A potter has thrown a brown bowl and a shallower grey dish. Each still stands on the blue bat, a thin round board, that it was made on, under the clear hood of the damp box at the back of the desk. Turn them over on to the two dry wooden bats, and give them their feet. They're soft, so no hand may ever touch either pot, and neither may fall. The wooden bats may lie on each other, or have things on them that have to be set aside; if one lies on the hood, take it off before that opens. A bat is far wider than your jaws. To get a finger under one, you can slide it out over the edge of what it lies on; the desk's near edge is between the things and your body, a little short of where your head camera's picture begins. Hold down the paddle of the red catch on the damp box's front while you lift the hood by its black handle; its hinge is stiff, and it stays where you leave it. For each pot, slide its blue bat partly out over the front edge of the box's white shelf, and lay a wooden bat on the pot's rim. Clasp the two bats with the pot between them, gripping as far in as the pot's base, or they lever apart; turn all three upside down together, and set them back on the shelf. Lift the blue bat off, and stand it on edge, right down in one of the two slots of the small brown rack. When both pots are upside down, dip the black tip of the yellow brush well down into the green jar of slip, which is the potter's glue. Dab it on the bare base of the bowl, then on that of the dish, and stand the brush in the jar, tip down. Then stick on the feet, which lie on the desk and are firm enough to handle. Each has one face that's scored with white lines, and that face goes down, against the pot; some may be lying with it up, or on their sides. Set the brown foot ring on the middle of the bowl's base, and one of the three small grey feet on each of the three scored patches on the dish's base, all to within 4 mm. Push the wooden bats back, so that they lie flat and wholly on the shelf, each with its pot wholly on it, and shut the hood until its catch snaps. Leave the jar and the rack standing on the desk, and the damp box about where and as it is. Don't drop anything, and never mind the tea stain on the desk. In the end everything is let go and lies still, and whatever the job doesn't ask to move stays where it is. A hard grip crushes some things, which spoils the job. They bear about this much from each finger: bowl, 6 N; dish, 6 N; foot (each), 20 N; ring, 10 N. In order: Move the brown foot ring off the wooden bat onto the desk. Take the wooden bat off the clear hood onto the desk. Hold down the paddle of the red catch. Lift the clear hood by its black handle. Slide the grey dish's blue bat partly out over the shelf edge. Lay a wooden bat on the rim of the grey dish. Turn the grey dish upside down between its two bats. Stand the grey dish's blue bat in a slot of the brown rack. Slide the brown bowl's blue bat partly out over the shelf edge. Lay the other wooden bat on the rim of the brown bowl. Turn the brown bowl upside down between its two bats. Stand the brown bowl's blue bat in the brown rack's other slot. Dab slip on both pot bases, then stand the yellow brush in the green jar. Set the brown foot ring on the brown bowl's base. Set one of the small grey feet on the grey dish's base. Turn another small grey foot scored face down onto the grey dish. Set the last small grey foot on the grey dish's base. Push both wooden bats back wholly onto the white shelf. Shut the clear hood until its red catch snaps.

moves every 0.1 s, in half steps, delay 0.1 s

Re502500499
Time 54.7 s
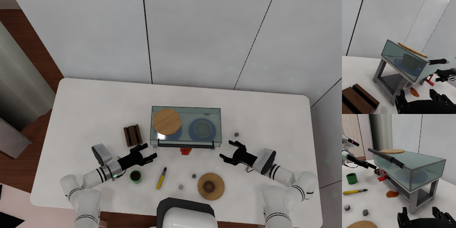C567 R557804344429545554560499580064e578737277 L482799342582526550556457429064e439739276

R501502502e504498500
R502504506e511496500
R508506508502500499500e517496499
R511508510504500498500e522494499
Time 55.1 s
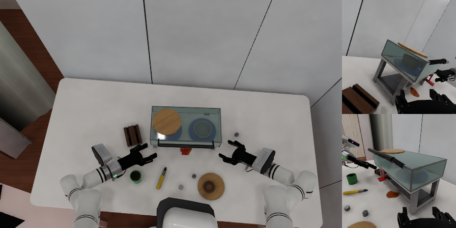C567 R557804344428545554560499580064e580736277 L482799342582526550556457429064e439739276

R514510512503502497500e523492499
R516510511e523492499
R511510510503500497500e532488497
R513510510e538486497
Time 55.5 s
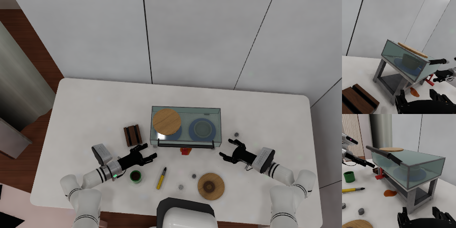C567 R558806347429544555559496580064e584735277 L482799342582526550556457429064e439739276

R514512507503502497500e539484494
R512512503e538484492
R507514497500500496500e543480493
R506512493499498494500e551474491
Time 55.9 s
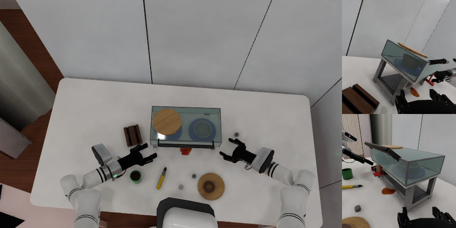C567 R559808348430545556560494580064e590732276 L482799342582526550556457429064e439739276

R501512487498498494500e564464488
R489510481498496494500e582454482
R473516464493490494500e619436468
R467516453491488495500e649428447
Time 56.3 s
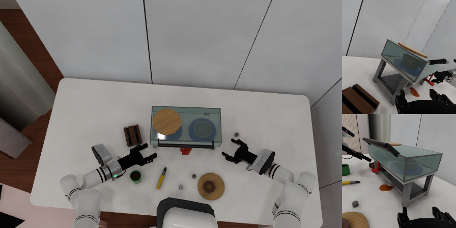C567 R561809348433546558561491579064e586732279 L482799342582526550556457429064e439739276

R462510442491486495500e668428421
R450502434489484496500e677432395
R440488432492480497500e675440377
R436474432497478497500e663452362
